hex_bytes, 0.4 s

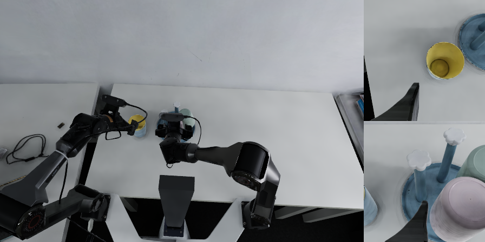R -12 761 445, 4 64 77, 100 -1 -4, 80. L -205 695 425, 20 81 54, 94 0 -35, 95. Camera 900, 2 85 53, 100 -2 0

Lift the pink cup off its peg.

7FE80188180080080037F800800800800800800132
